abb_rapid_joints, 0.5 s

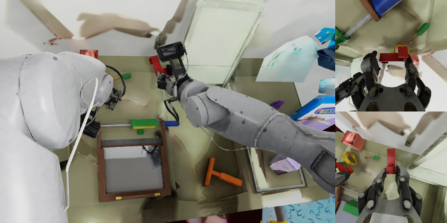R joints -22 -66 2 -79 -15 39 22, 576 -25 113, 72 25 -64, 34 -94 1, 25. L joints -22 -84 73 -76 123 2 9, 524 156 71, 32 -19 -93, 45 89 -3, 72. Camera 157 193 866, 35 -26 -90, -10 -97 24
T_ROB_R: MoveAbsJ [-21.7,-66.1,1.7,-79.4,-15.3,38.5,22.0], vmax, fine, tool0;
T_ROB_R: g_MoveTo 25.1;
T_ROB_L: MoveAbsJ [-21.9,-83.9,73.1,-76.1,123.0,1.8,8.9], vmax, fine, tool0;
T_ROB_L: g_MoveTo 71.6;

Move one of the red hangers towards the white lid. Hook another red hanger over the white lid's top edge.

T_ROB_R: MoveAbsJ [-18.7,-58.0,5.6,-96.8,-20.3,46.6,29.4], vmax, fine, tool0;
T_ROB_R: g_MoveTo 0.0;
T_ROB_L: MoveAbsJ [-22.2,-83.5,69.2,-74.5,111.6,-6.2,15.7], vmax, fine, tool0;
T_ROB_L: g_MoveTo 30.8;
